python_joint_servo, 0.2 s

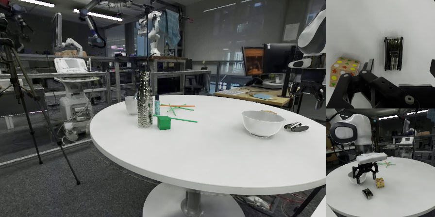R joints -12 0 -25 -151 0 150 -107, 336 -262 108, -1 0 -100, -93 37 1, 88. Camera 106 644 285, 80 -54 -27, -55 -83 1
arm.servo_j([-0.215, 0.004, -0.443, -2.630, 0.009, 2.613, -1.861])
arm.gripper.move(0.088)

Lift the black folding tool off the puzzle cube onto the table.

finish()
